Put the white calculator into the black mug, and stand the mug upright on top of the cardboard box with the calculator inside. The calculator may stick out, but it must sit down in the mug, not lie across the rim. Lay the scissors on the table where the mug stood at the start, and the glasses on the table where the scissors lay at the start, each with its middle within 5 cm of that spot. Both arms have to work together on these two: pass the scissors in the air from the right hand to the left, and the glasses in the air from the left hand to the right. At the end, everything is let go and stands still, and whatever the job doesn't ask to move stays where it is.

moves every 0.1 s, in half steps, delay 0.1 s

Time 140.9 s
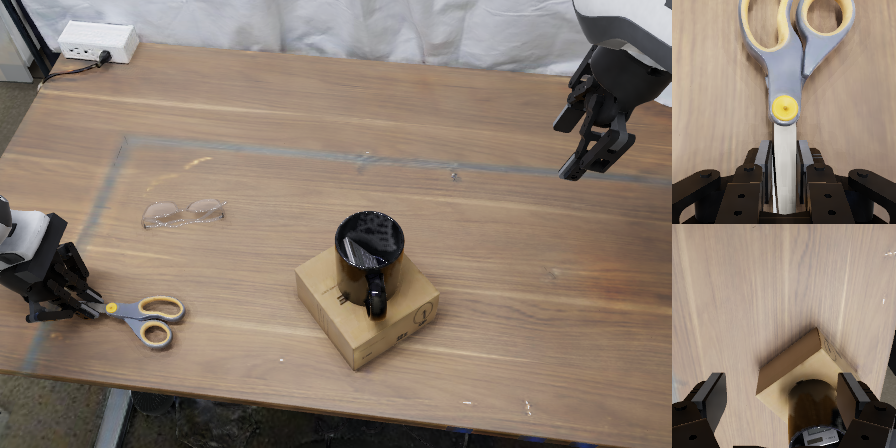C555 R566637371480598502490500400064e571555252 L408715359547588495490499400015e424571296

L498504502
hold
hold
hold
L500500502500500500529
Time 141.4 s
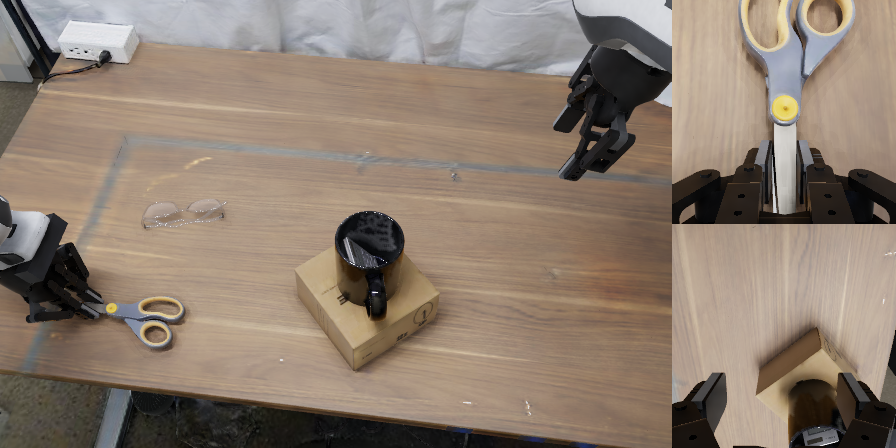C555 R566637371480598502490500400064e571555252 L408715360547588495490499400015e424571297

L500500502500500500529
L500500500500500500529
L500500500500500500517
L500502498500500500505
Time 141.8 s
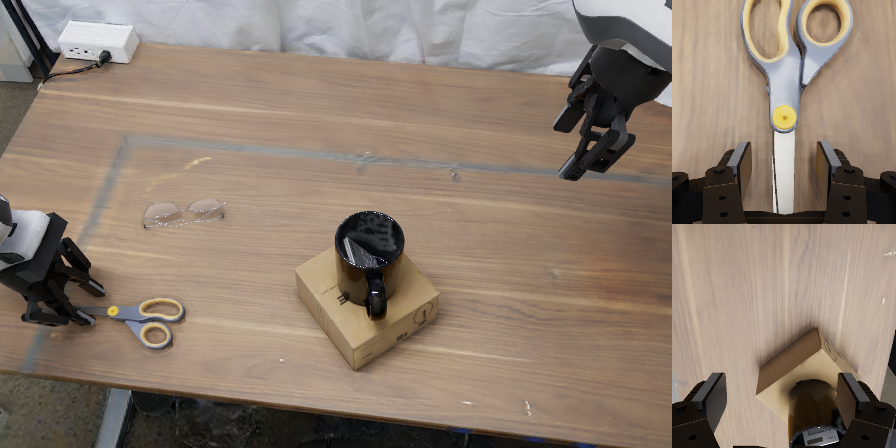C555 R566637371480598502490500400064e571555252 L408715360547588495490500400044e424571297

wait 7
L500474500
L500446500
L505402513499494506540
L513360523497486512540
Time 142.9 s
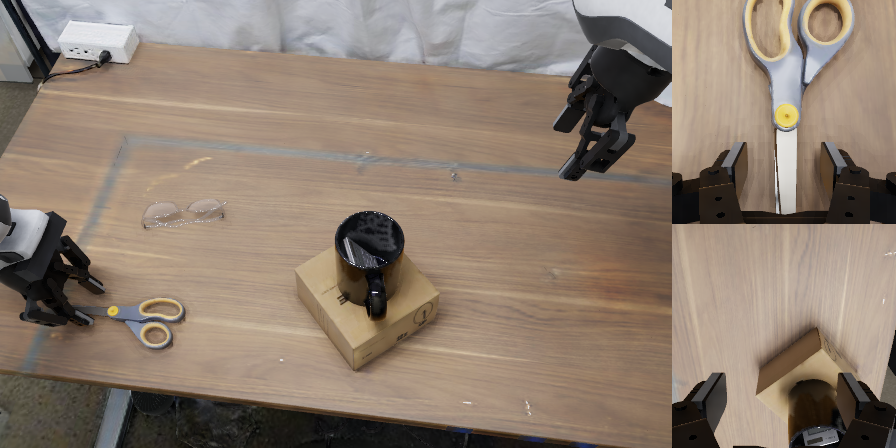C555 R566637371480598502490500400064e571555252 L408714361547588496490501400046e424571296

L533354563494478521538
L552364595493474529525
L572406623491472531512
L575446641491472533500
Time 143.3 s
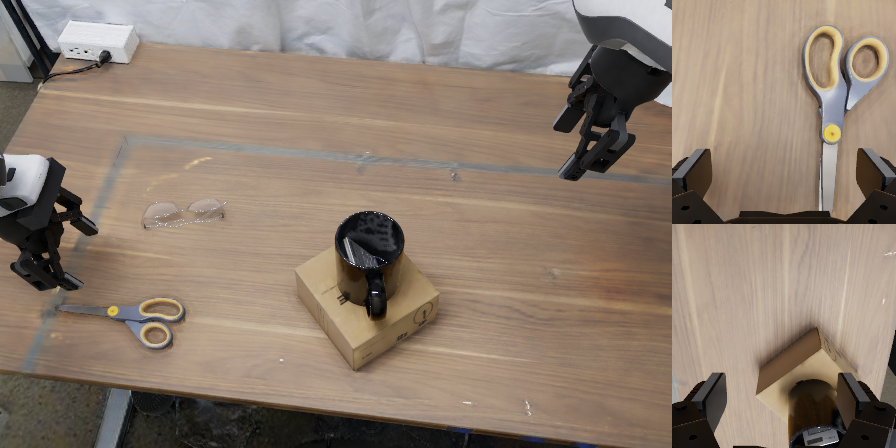C555 R566637371480598502490500400064e571555252 L413693375538593502503501400085e431565290

L566482642491472531500
L551504637491474531500
L533526621493476527500
L520540611493478525500
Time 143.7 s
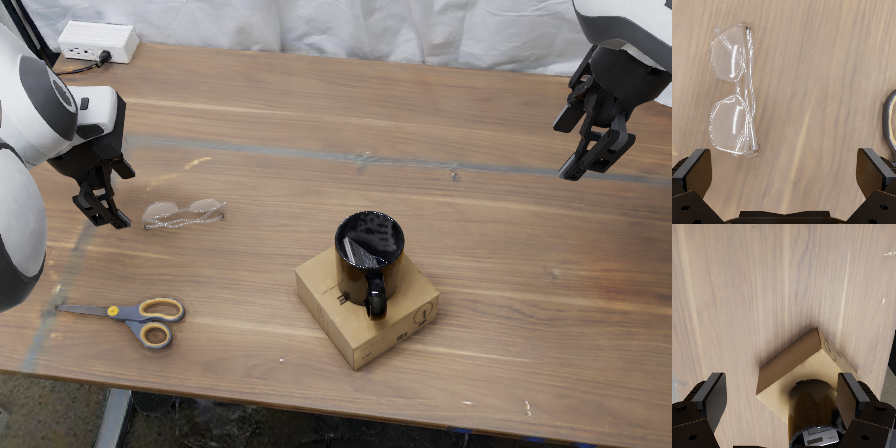C555 R566637371480598502490500400064e571555252 L424690393527596505514501401085e436567294

L507556580494484519500
L496566555494490515500
L487560530495494511500
L481552514495496511500
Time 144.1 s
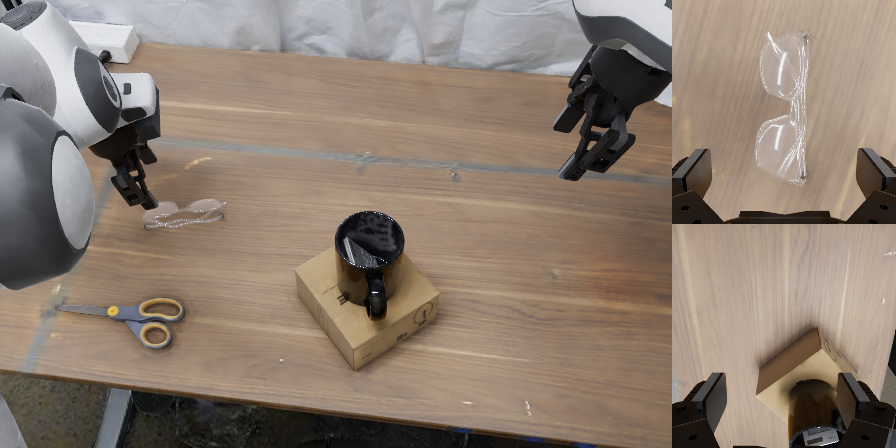C555 R566637371480598502490500400064e571555252 L427698405521598505520501402085e437573304

L485528508497496508500
L487508505497496508500
L488494503499498508500
L490488503499498506500
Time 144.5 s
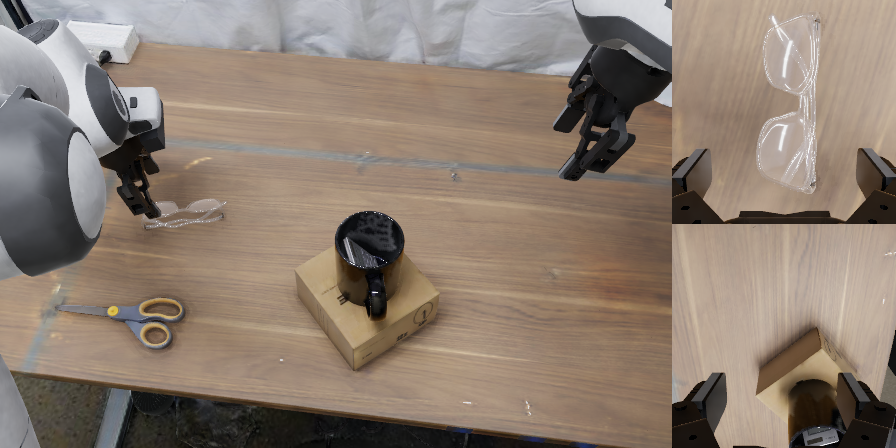C555 R566637371480598502490500400064e571555252 L426704406520598504520500402085e437577308

L490488501499498506500
L490488501499498506500
L490490499497498506500
L490490499497498506500
L490490499497498506500
L490490499497498506500
L490490499497498506500
L492490499497498506500
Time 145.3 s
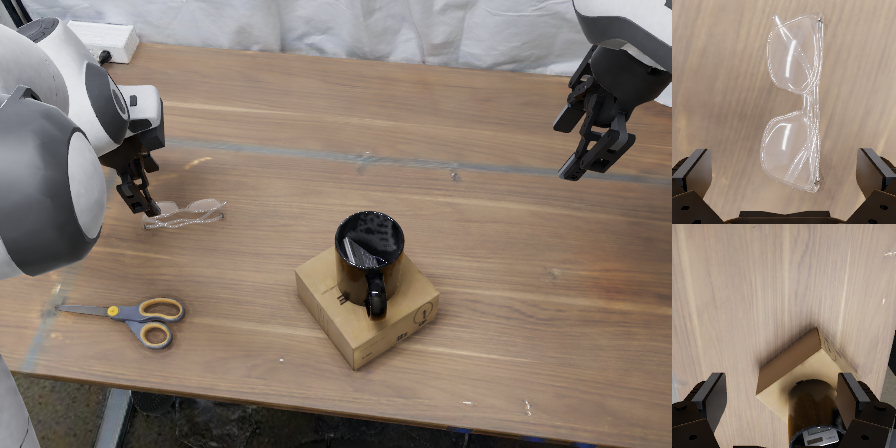C555 R566637371480598502490500400064e571555252 L426704406519598504520500402085e437577308

L494492497
L497494494
L499496494
L501496492
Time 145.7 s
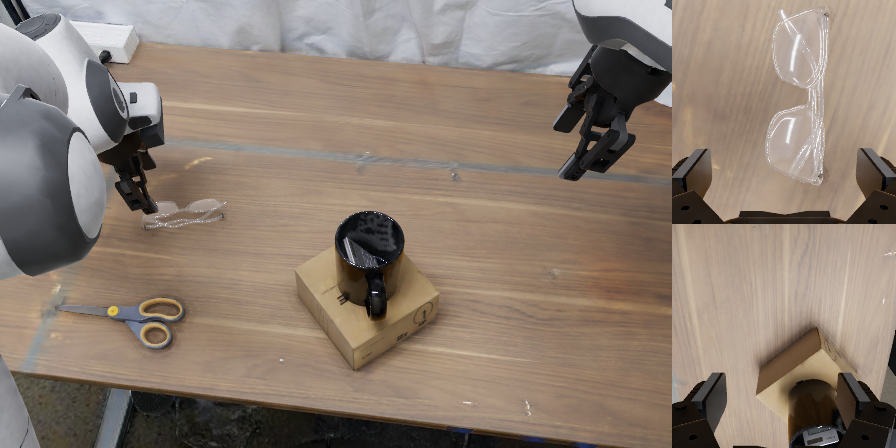C555 R566637371480598502490500400064e571555252 L425703407517598504521501402085e437577308

L501496494
L503496494
L503496494
L503496494
L503496494
L503496494
L501496494
L502496496
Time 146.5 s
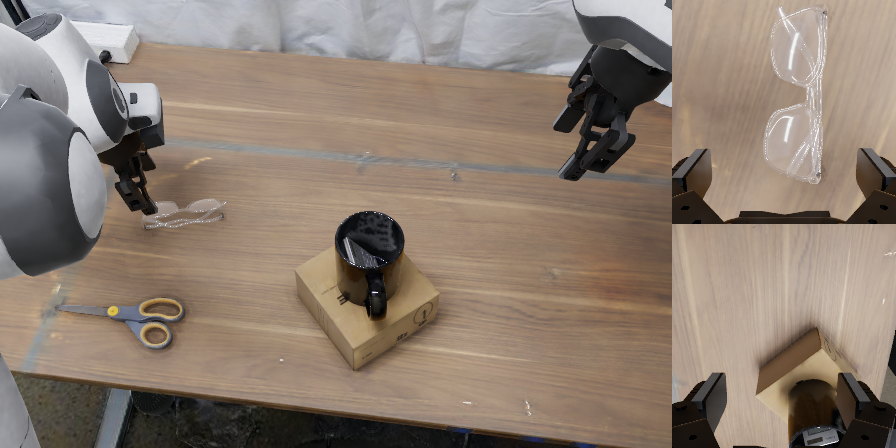C555 R566637371480598502490500400064e571555252 L425704406517598504521500402085e437577308

L502494496
L502494498
L500494498
L500494498
L500496498
L500496498
L502496498
L502496498
L502496498
L499514494500502500500
L499532490500506500500
L497550490500508500500
L497566490500510500500
